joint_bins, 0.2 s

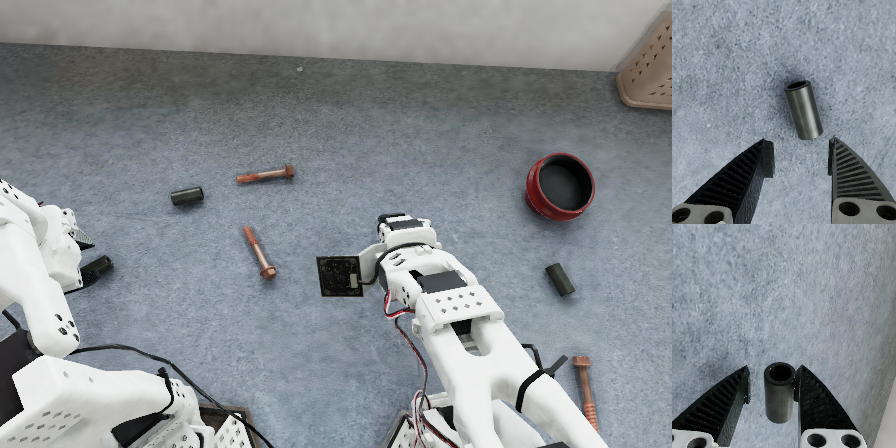R joints -14 -24 60 13 0, 222 -65 47, 63 14 -76, 75 13 65, 17. L joints -44 6 8 72 -16, 167 258 50, 6 5 -100, 92 38 7, 28. Camera 42 -2 451, 41 -1 -91, 3 -100 2

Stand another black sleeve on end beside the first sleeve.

129 128 136 110 100 0 119 149 102 139 145 57
